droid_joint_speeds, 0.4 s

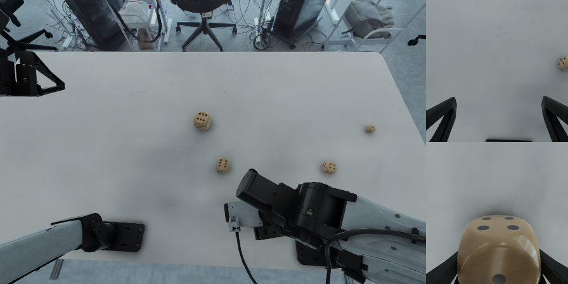R joints 65 76 39 -44 -7 -34, 77 -98 35, -4 19 -98, 99 17 -1, 60. L joints 14 77 98 -83 5 11, 273 364 305, 48 2 -88, 4 -100 0, 98. Camera 64 1 551, 40 5 -92, 6 -100 -3

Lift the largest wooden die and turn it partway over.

[-0.12, -0.50, 0.03, 0.08, -0.02, -0.55, 0.79, -0.15, -0.12, -0.44, 0.17, 0.69, 0.57, 0.00]
